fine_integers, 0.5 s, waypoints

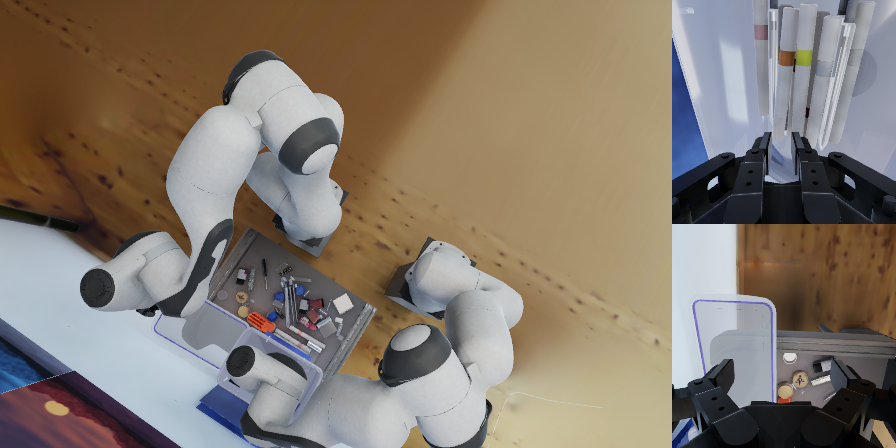R 347 -400 225, 0 0 -100, -100 1 0, 85. L 475 -37 64, 29 31 -90, -95 -1 -31, 19. Camera 139 -35 1259, -14 -8 -99, -49 87 0
34727,-39995,22471,-22128,22275,20,8464,47524,-3650,6415,-19685,18455,-2,1874

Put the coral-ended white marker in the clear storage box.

34735,-39983,22477,-22124,22275,19,8497,46350,-3517,9054,-19700,18506,30,1873
